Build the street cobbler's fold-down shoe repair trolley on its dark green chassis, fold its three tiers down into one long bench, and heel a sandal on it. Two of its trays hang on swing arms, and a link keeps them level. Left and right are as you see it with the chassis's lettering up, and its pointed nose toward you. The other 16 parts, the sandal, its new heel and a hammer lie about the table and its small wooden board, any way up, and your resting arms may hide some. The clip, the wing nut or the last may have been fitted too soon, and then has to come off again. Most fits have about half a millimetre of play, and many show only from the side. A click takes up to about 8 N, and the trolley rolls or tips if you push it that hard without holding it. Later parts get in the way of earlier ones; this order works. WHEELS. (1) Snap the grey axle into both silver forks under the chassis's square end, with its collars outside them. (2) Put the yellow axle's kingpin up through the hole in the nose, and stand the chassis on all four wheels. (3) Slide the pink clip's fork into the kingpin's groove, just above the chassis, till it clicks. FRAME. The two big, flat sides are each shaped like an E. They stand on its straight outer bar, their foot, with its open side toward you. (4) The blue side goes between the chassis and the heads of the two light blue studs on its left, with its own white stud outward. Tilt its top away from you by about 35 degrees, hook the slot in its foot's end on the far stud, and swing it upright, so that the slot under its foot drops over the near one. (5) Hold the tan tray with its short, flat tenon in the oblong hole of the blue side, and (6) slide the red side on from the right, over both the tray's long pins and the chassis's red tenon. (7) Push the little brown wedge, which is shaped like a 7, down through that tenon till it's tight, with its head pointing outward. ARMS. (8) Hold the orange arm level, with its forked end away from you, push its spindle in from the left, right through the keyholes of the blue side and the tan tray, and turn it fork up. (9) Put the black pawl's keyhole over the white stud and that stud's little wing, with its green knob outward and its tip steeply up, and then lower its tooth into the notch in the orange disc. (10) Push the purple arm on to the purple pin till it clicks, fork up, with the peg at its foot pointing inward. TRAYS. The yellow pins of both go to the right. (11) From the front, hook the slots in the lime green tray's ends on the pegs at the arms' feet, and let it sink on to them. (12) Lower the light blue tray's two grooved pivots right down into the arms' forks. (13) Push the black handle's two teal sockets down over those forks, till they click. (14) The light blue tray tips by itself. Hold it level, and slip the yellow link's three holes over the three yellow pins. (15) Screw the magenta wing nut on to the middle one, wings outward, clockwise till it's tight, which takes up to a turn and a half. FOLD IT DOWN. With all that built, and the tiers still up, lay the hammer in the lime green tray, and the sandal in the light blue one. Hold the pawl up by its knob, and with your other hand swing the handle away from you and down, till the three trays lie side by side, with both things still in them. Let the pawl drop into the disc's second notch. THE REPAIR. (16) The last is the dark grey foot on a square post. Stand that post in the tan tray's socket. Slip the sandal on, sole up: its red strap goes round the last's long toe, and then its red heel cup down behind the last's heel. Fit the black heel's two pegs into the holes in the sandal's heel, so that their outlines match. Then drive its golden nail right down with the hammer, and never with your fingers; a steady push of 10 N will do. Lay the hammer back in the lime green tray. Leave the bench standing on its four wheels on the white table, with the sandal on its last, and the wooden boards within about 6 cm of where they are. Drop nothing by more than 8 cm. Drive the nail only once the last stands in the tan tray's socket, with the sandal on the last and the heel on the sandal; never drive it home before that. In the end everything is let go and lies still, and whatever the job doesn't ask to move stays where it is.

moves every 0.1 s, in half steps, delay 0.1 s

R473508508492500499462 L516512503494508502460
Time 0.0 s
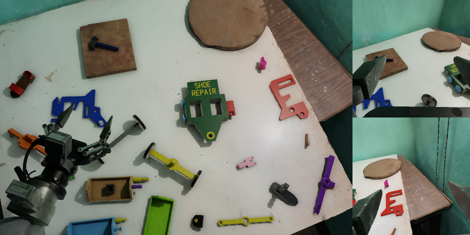C571 R618666300481528594598501520089e619677145 L453665311531525592595500469089e433677157

R445518516484502497462 L534524506490516505460
R420512523484498497470e609440524 L539530511488520505464e420450529
R441506514490496497489e599432513 L524520508492514503483e429446515
R443520508484496493500 L520528503488512505493
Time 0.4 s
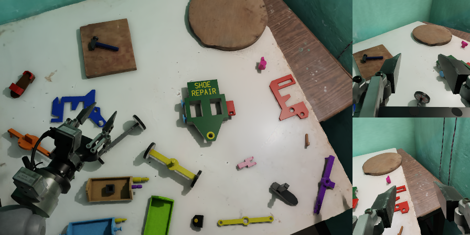C571 R610669303483536592598502517052e631672150 L459669313539531587591500459049e423671162

R437524514482500497500 L528534502486516505500
R419520518482496495500e618426598 L534534506485518507500e427438541
R445512512488494495500e587436574 L520524503490512505500e436434526
R445510512488494495500 L516532497487512507500
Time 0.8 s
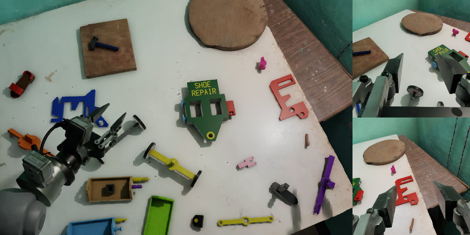C571 R599673306485547587599502516051e650660162 L465674314547540579586499450045e411662168

R439516516484500497500 L518538497485514507500
R422512521482498495500e560462654 L524540500483516509500e442430550
R447504516490496495500e548448612 L514526499490510505500e451430535
R455502519492496493500 L508532495487508507500
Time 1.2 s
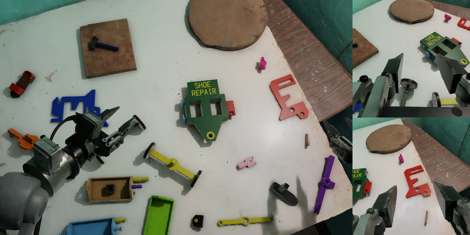C571 R588677309485558580599503516051e660655184 L469680313552549570581498442045e401650175

R442516520484500495500 L509542493483510509500
R422510527484498497500e475532653 L510542495483514513500e460426559
R446498522492498499500e491500604 L506526496487508507500e469434542
R450502523492498497500 L498530494487506509500
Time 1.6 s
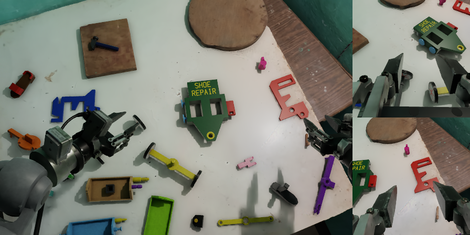C571 R577680311487566574599502516051e658658207 L471687312553559561577497436045e394638184

R442514522484500497500 L497538492485508511500
R422514525482500499500e439526626 L499542490481510513500
R450502523492500497500 L498528494487506509500e487448543
R450506521492498497500 L492524495489506511500e489450541
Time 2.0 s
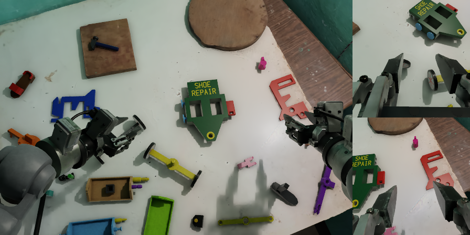C571 R567683315489574566599501515051e650660228 L471693311552568552573496432045e391629193

R442518520484502497500e479438603 L487534491485508515500
R428520525482502497500e478400623 L485538491483508515500
R464506524492500493500 L488526493487504509500
R462508523490498495500 L484526493487504511500
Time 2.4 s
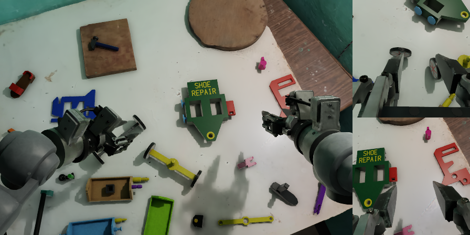C571 R555687318491581558599501513051e645651246 L470699309548577542570496429045e389619202

R446522520484500497500e459444575 L478528493485504515500
R436522528484502495500e444438586 L474532492483504519500
R462512521490502495500 L482522493489504511500
R462516521490502497500 L478518496491504511500
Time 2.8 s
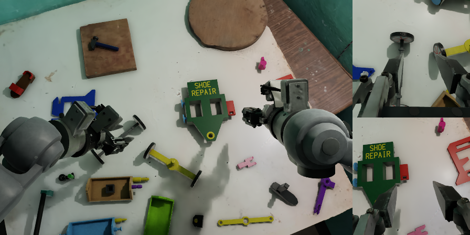C571 R546691321492586550599501513051e638642258 L466703308541585534569495428045e390613209

R452530523486502497500e449470549 L468522496487502517500
R438536526484500497500e436462558 L462522497485502521500
R466520522492502495500 L476516498491502513500
R468526522492502495500 L470512500493502514500
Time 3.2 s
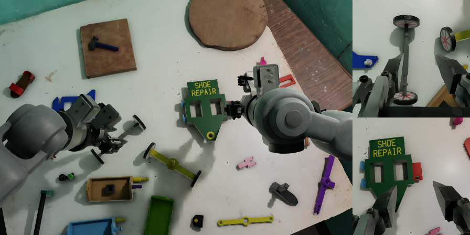C571 R535696325494591542599501513051e627637268 L461707307532591525567497426045e392604219

R458540521488502497500e448474534 L464516498489502517500
R452544523486502497500e441464538 L460514501489500521500e534422560
R474526522492502495500 L468510502493500516500e531436546
R477522520494500498500 L482504501497500508500
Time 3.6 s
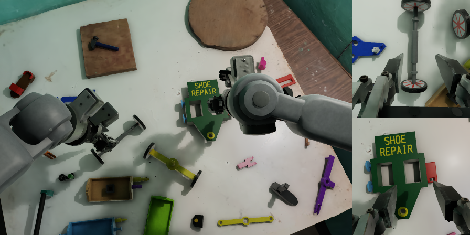C571 R527703328496594534599500512051e617633274 L455710307521596518567499426045e396594227

R475524514492500499500e465470520 L492502499
R477524512492502497500e465460520 Le517468515
R489516517 Le523456520
R487512513498500498500 L494500500
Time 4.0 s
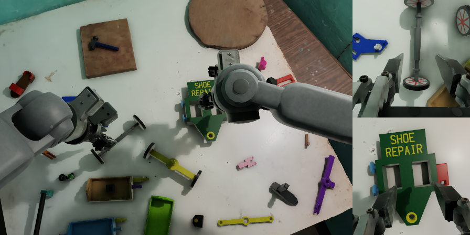C571 R522708331497596529599500511051e611628278 L454710307520596518567500426045e399588230

R487512507496500500500e479478509
R489512507e481474509 Le527458522
R495508512498502498500 Le534444528
R493508508 L492500499
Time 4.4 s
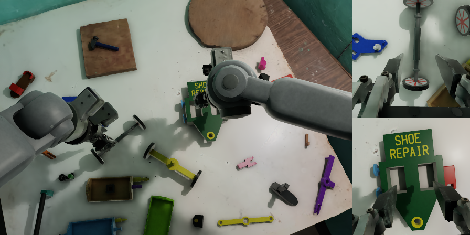C571 R520710332497596527599500511051e607626279 L454711307520596518567500426045e401583232

R489508507498500498500
R494506504 Le534454524
R498504500 Le536454525
Re500490502 L494498500
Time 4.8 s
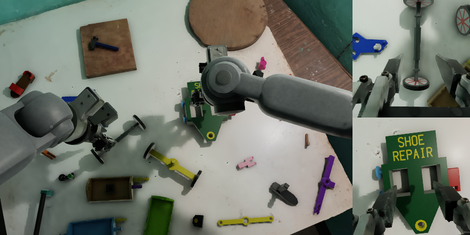C571 R518711333498596526599499511051e604625280 L454711307520596518567500426045e405578235

Re500490502
R502500504
hold
hold
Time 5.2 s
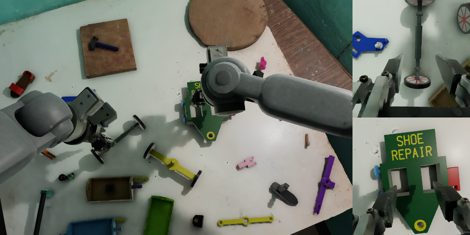C571 R519712333498597526599499511051e604624280 L453711307519597518567500426045e406576236

hold
hold
hold
hold
